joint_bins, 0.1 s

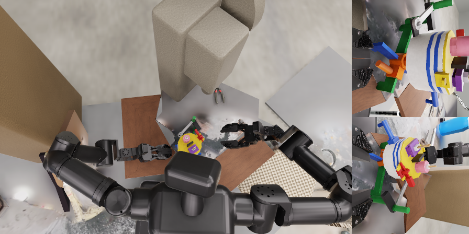R joints -45 -85 72 -115 -49 -10 48, 321 -162 166, 0 89 -46, 100 0 -1, 46. L joints 89 117 23 -112 43 -34 0, 255 95 46, 21 -88 -43, -97 -23 1, 1. Camera 20 58 1302, 32 1 -95, 6 -100 1

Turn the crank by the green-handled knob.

127 141 128 141 127 125 134 115 119 121 123 128 128 128 118 46
